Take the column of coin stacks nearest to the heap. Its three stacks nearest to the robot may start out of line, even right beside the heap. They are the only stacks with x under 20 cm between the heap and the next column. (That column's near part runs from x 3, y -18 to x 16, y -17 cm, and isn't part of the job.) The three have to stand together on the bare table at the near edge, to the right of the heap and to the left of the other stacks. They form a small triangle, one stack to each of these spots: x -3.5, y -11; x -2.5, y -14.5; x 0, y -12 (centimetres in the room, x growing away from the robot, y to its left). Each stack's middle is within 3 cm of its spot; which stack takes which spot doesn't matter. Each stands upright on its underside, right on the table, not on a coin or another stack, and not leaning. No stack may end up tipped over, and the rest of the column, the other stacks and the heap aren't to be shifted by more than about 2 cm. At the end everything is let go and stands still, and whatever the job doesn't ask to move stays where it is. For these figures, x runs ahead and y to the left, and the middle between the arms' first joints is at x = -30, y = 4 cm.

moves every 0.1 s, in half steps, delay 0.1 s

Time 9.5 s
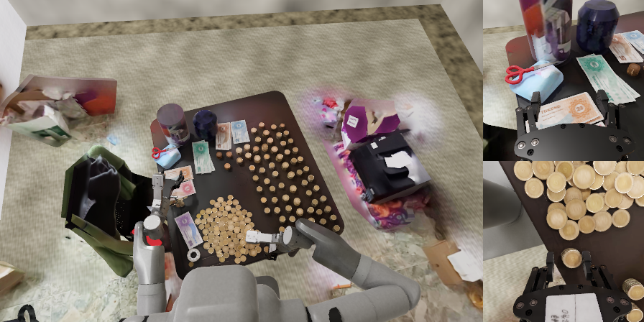C562 R516801314466594504514501599035e605732270 L420780388509524597600500491070e418778247

R503472574502504500500
R502488578
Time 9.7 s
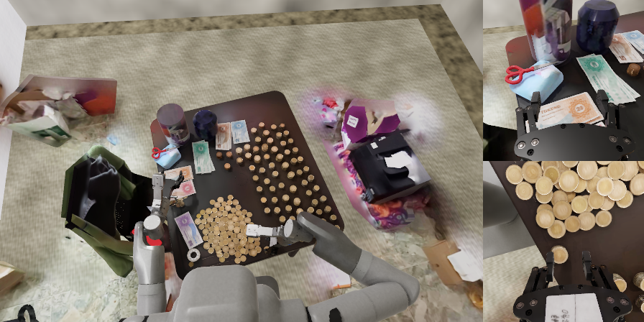C562 R517797319466594504515501599035e604732273 L420780388509524597600500491070e418778247

R503496566
R503496566502502500500
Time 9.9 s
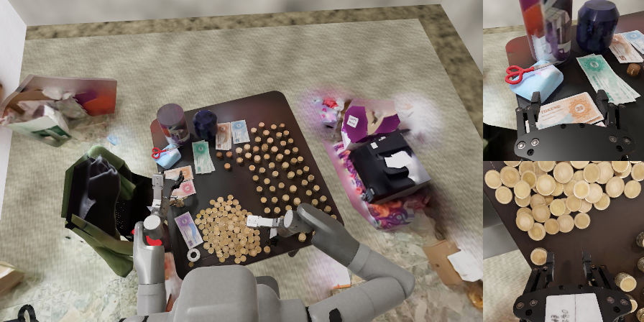C562 R517796327466594505516501599035e602732276 L420780388509524597600500491070e418778247

R501498572
R501496566502502502500
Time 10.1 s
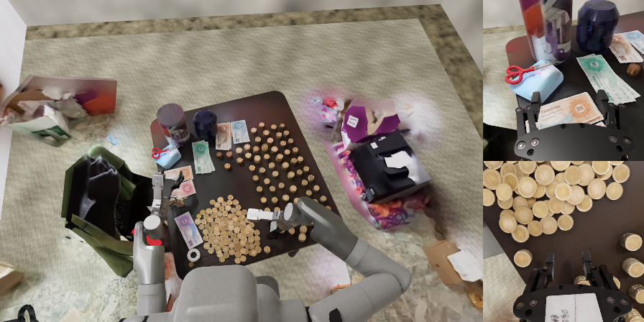C562 R518796333467594505516501599035e601733280 L420780388509524597600500491070e418778247

R501496560500504502500
R503498556
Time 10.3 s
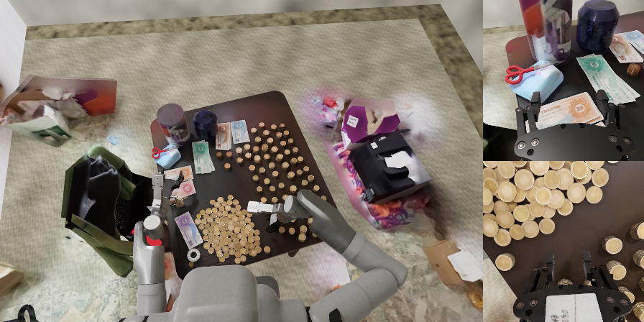C562 R518796339466594506517500598035e599733283 L420780388509524597600500491070e418778247

R500496550
R500496542
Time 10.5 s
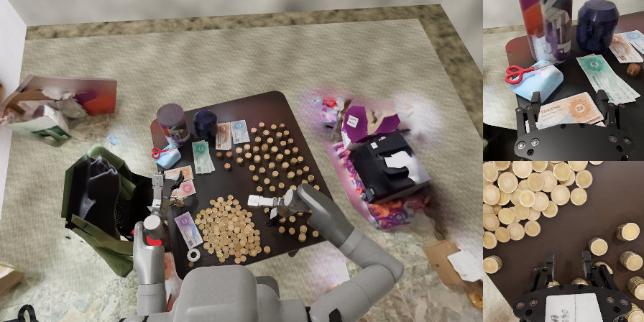C562 R518796345466594506518501598035e597734286 L420780388509524597600500491070e418778247

R499496526e495484518
R499498522e497484516
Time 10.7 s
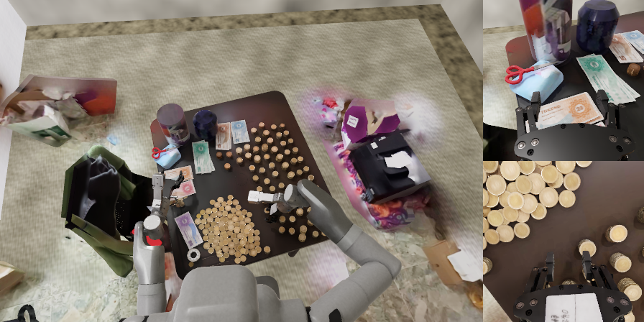C562 R518796348466594505518501598035e596733288 L420780388509524597600500491070e418778247

R503500524502502498500
R503502522
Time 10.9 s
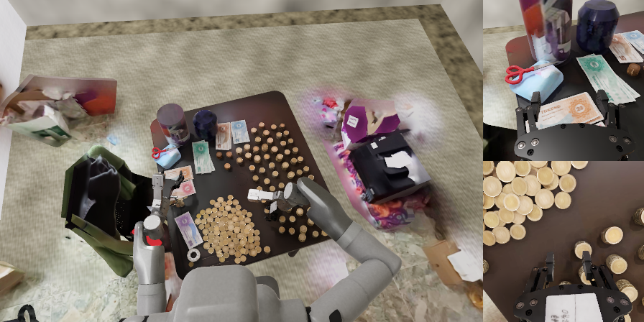C562 R518797350466594506518501598035e595732289 L420780388509524597600500491070e418778247

R501500516
R501500516
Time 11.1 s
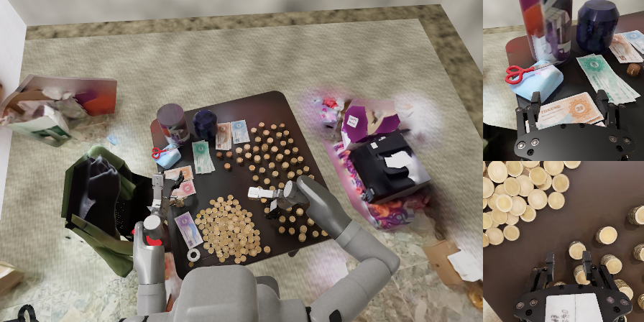C562 R519797352466594506519500598035e595732290 L420780388509524597600500491070e418778247

R499500514
R499500514e497486512
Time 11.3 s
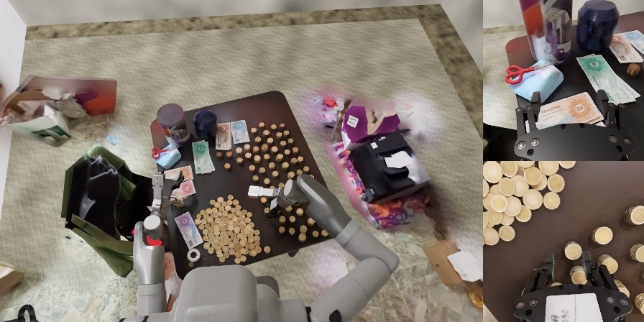C562 R519797353466594506519500598035e594732291 L420780388509524597600500491070e418778247

R499498512e499484512
R502498510
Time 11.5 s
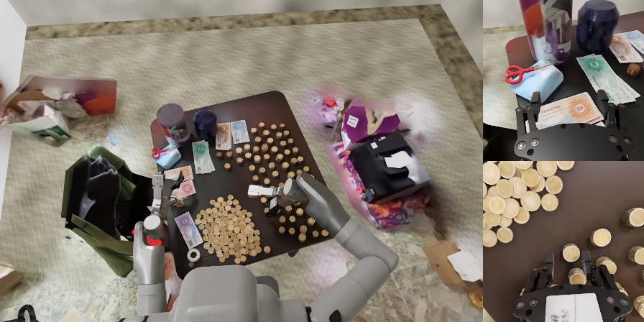C562 R519798354466594506519501598035e594731292 L420780388509524597600500491070e418778247

R500498504
hold
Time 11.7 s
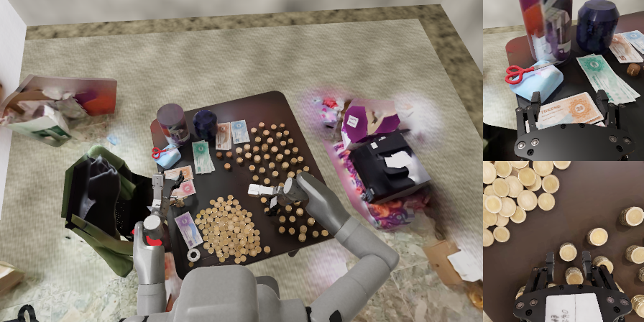C562 R519798355466594506519500598035e594730292 L420780388509524597600500491070e418778247

R498496502
R498496502
R498496502
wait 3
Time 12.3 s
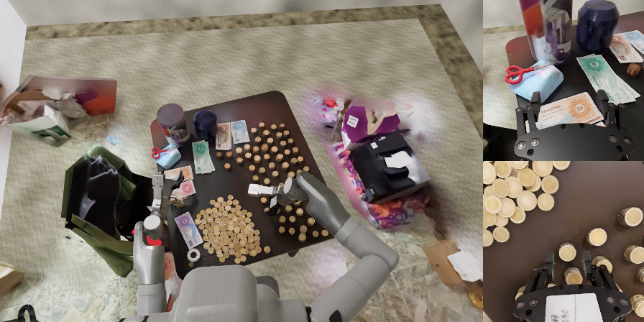C562 R519797355466594506519500598035e594730292 L420780388509524597600500491070e418778247

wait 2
R498516500
R498530500
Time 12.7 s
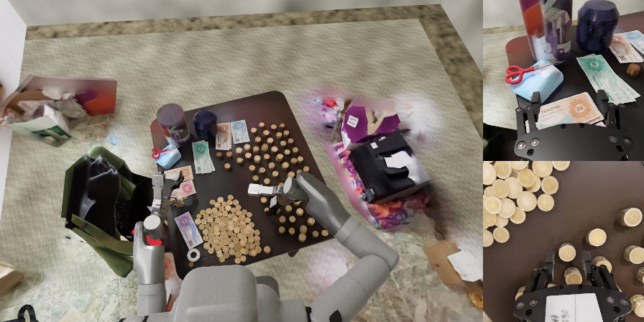C562 R519797355466594507519500598035e594731292 L420780388509524597600500491070e418778247

R500540498
R500542496
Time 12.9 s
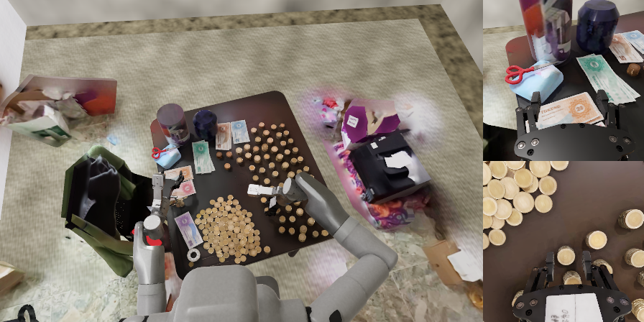C562 R518800356466594507519500598035e593732292 L420780388509524597600500491070e418778247

R500530496
R502520496
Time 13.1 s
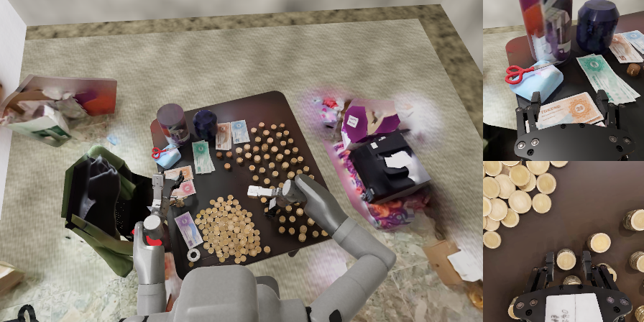C562 R518804355466594507519500598035e593733292 L420780388509524597600500491070e418778247

R502510500500500500476
R502506498500500500476
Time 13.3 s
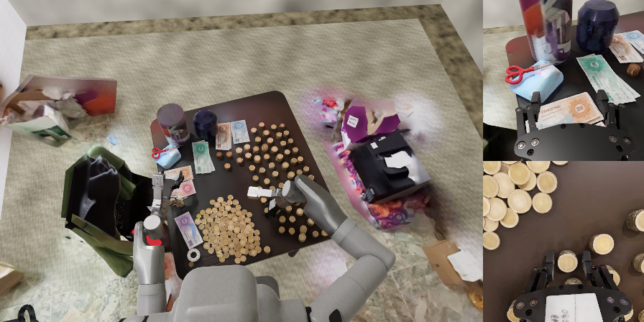C562 R518805355466594506519500598032e592733292 L420780388509524597600500491070e418778247

R500504498500500500483
R500504498500500500488
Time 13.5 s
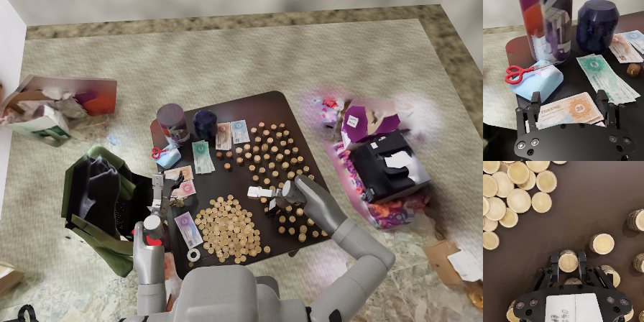C562 R518805355466594506519500598024e592733292 L420780388509524597600500491070e418778247

R500504498500500500488
R500504498500500500488
R500490498
R500474498
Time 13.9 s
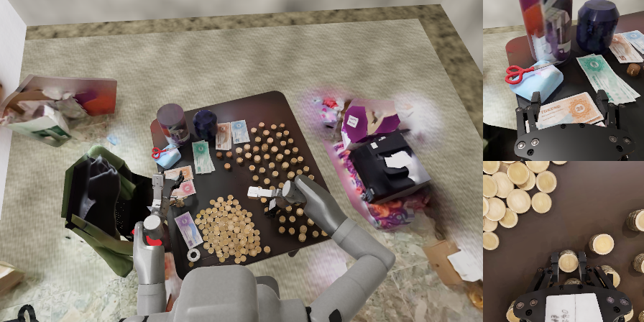C562 R518805355466594506519500598024e592733292 L420780388509524597600500491070e418778247

R502458502
R502448506
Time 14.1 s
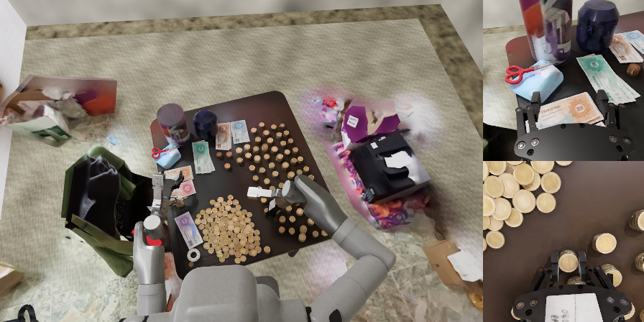C562 R518803354466594505519501598024e593733292 L420780388509524597600500491070e418778247

R502464506
R500484506
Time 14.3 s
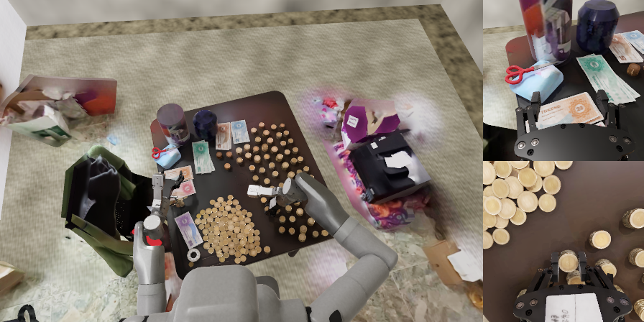C562 R518799355466594506519501598024e593731292 L420780388509524597600500491070e418778247

R502496502
R502496502
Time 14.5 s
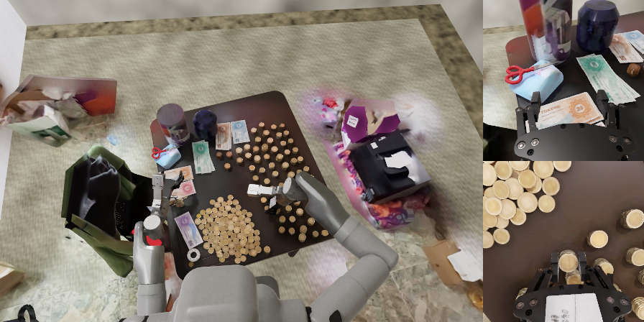C562 R518798355466594506519500598024e594731292 L420780388509524597600500491070e418778247

R502496502
R502496502
R502496502
R500496502
R500496502
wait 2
R499496476
R498496450500498500490
R497502430
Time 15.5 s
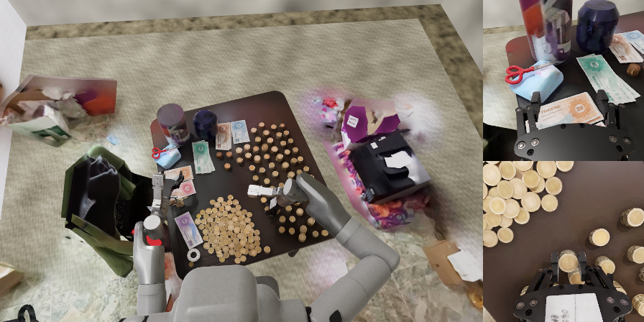C562 R518797352466594507519500598024e595730291 L420780388509524597600500491070e418778247

R498504424500496500490
R499504438
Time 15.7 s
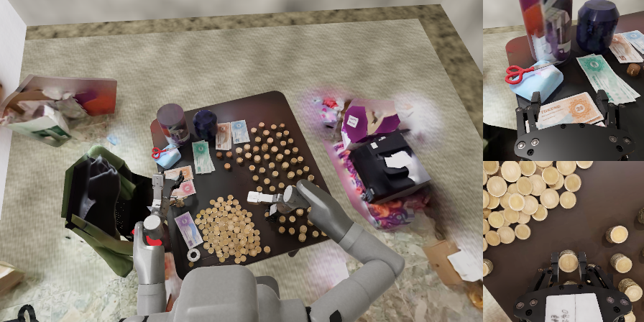C562 R518796345466594507518500598024e597730287 L420780388509524597600500491070e418778247

R499504438498496498490
R499504434
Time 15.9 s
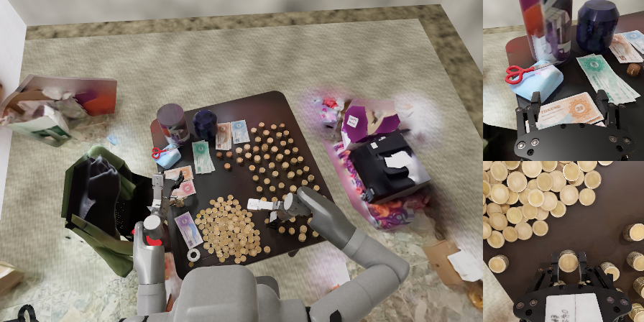C562 R518796339466594506517500599024e600730284 L420780388509524597600500491070e418778247

R497504438500496500490
R500514452
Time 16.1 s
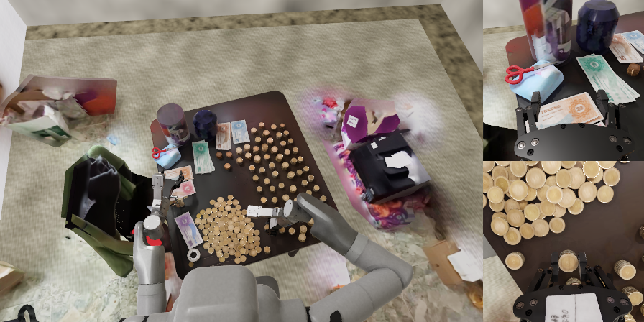C562 R517796333466594506516500599024e601729281 L420780388509524597600500491070e418778247

R500520460
R501518468
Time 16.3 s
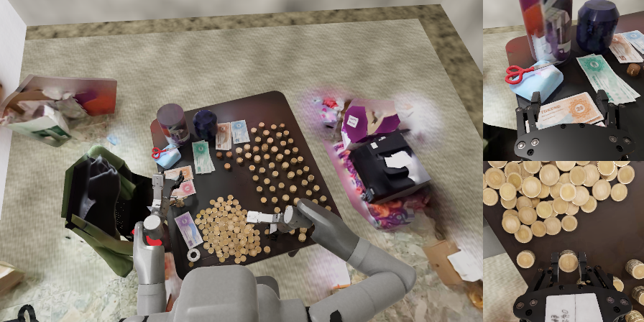C562 R517798329466594506515499599024e603729278 L420780388509524597600500491070e418778247

R501520482
R500524494
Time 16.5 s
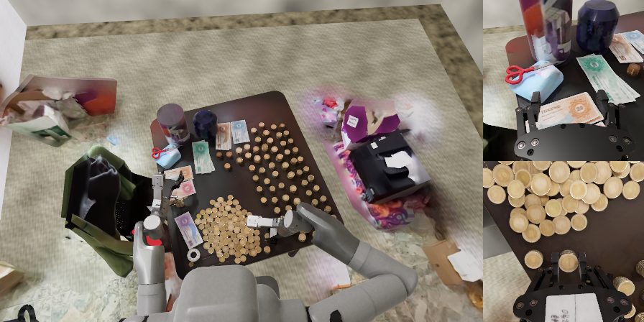C562 R517799326466594506515499599024e603729277 L420780388509524597600500491070e418778247

R500524496
R500520496
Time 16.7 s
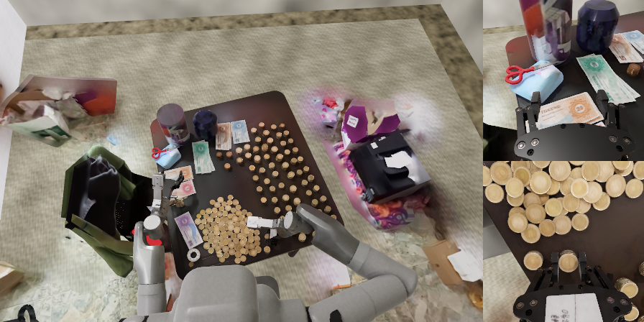C562 R517801326466594506515499599024e603730277 L420780388509524597600500491070e418778247

R500518496
R500514496
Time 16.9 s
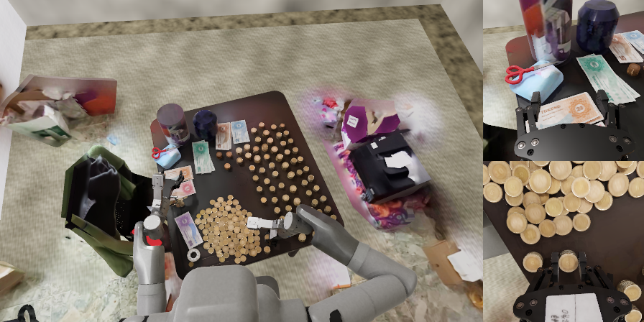C562 R517802326466594506515499599024e603730277 L420780388509524597600500491070e418778247

R498514496
R498516498
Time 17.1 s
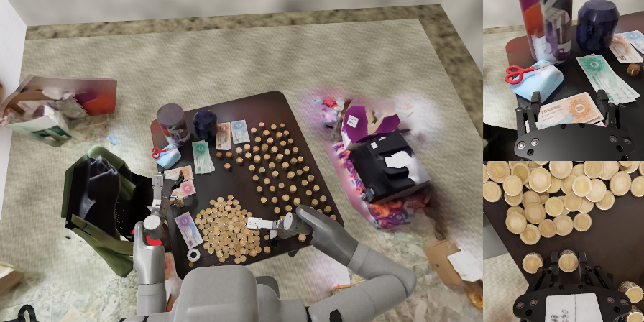C562 R518803326466594506515500599024e603730276 L420780388509524597600500491070e418778247

R500516498
R500510496498498500514
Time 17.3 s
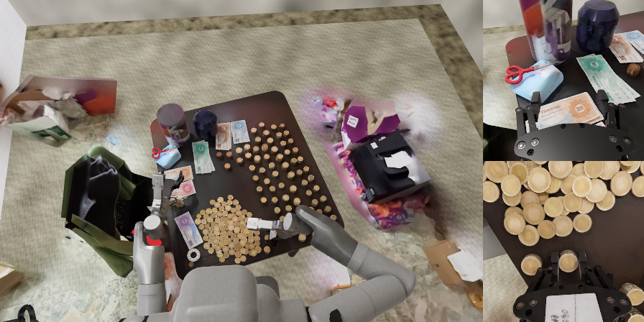C562 R517804326466594506515500599024e603731277 L420780388509524597600500491070e418778247

R498506498498498500513
R498504498500500500510
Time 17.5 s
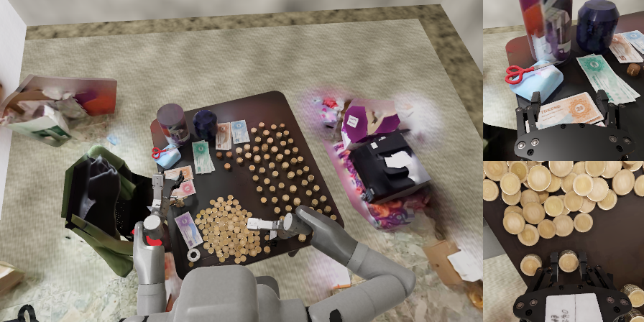C562 R518805326466594505515500599029e603731277 L420780388509524597600500491070e418778247

hold
R500504498
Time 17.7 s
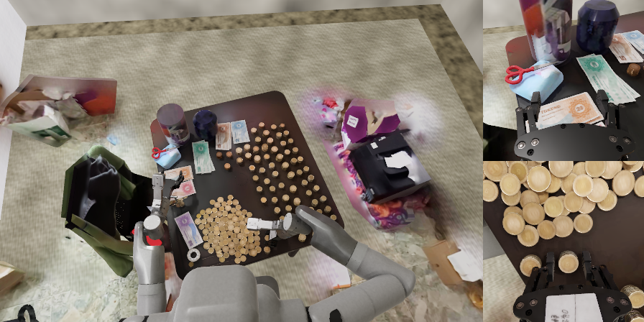C562 R517805326466594505514500599035e603731277 L420780388509524597600500491070e418778247

R500504498
R500504498
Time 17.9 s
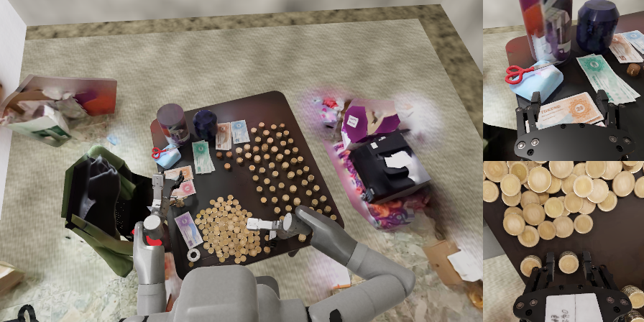C562 R517805326466594505514500599035e603731277 L420780388509524597600500491070e418778247

R500504498
R500504498e500492504
R500504498e500492504
R504500502
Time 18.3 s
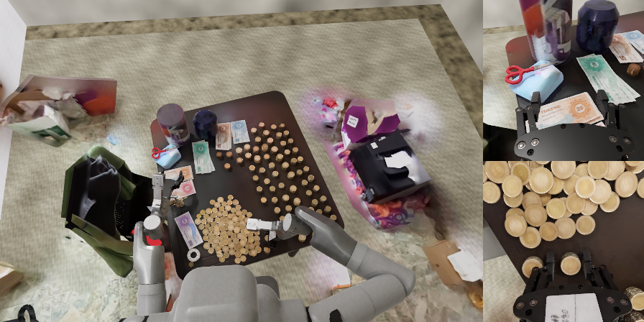C562 R517805325466594505515500599035e603731277 L420780388509524597600500491070e418778247

hold
hold
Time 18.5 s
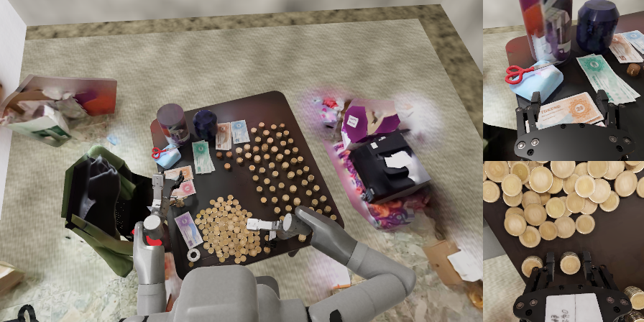C562 R517805325466594505515500599035e603730277 L420780388509524597600500491070e418778247

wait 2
R500478500
R500456500
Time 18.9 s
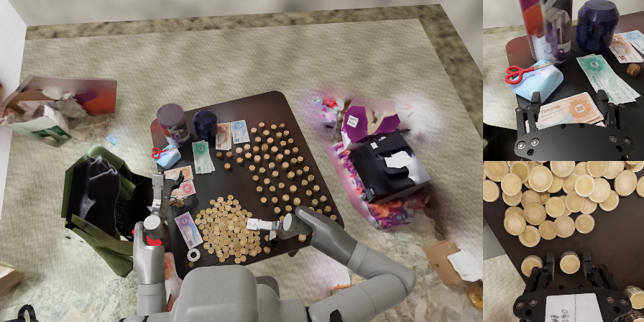C562 R517805325466594505515500599035e603730277 L420780388509524597600500491070e418778247

R497450526500498500507
R496456550500500500507
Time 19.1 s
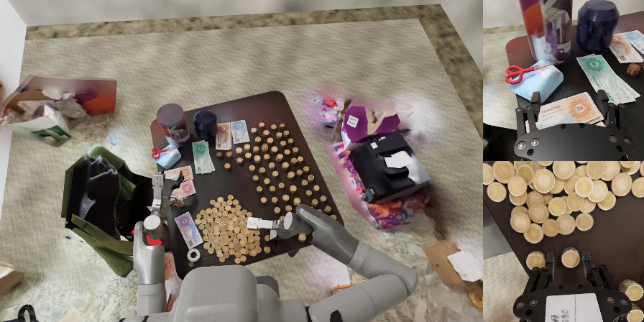C562 R517800326466594504514501599036e603728278 L420780388509524597600500491070e418778247

R495474572502500500505
R494490576
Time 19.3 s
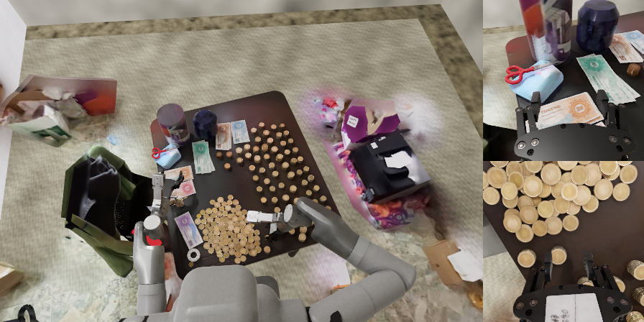C562 R517797331466594504514501599041e602728281 L420780388509524597600500491070e418778247

R495498564
R495498562
